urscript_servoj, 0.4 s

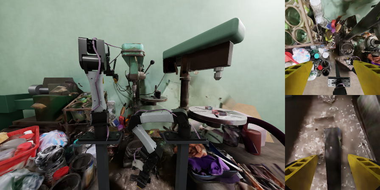R joints 64 193 57 74 -7 -13, 92 17 13, 9 48 -88, 98 -19 0, 70. L joints 13 78 98 -83 5 11, 276 272 680, 46 2 -89, 3 -100 -1, 94. Camera -416 2 655, 99 0 -12, 0 -100 0
servoj([1.1125, 3.3665, 0.9887, 1.2932, -0.1301, -0.2318]) # right
rq_move(65) # right
servoj([0.2318, 1.3534, 1.7029, -1.4489, 0.0870, 0.1887]) # left
rq_move(0) # left

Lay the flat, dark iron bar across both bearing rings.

servoj([1.1105, 3.3617, 0.9877, 1.2800, -0.1310, -0.2415]) # right
rq_move(173) # right
